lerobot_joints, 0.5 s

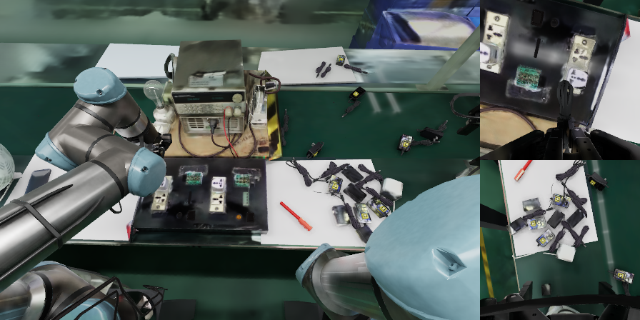R joints 40 -96 98 -92 -90 51, 391 -558 309, 0 0 -100, 98 -17 0, 88. L joints 65 -101 124 -122 -86 -39, 445 261 183, 17 0 -99, -24 97 -5, 8. Camera 73 -3 755, 53 1 -85, 2 -100 0
{"right_j1.pos": 40.3, "right_j2.pos": -95.9, "right_j3.pos": 98.2, "right_j4.pos": -92.2, "right_j5.pos": -90.1, "right_j6.pos": 50.6, "right_grip.pos": 100, "left_j1.pos": 65.0, "left_j2.pos": -100.9, "left_j3.pos": 123.8, "left_j4.pos": -122.0, "left_j5.pos": -86.3, "left_j6.pos": -38.7, "left_grip.pos": 10}

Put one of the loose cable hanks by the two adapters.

{"right_j1.pos": 40.3, "right_j2.pos": -95.9, "right_j3.pos": 98.2, "right_j4.pos": -92.2, "right_j5.pos": -90.1, "right_j6.pos": 50.6, "right_grip.pos": 100, "left_j1.pos": 90.8, "left_j2.pos": -86.6, "left_j3.pos": 113.3, "left_j4.pos": -126.8, "left_j5.pos": -91.5, "left_j6.pos": -8.2, "left_grip.pos": 0}
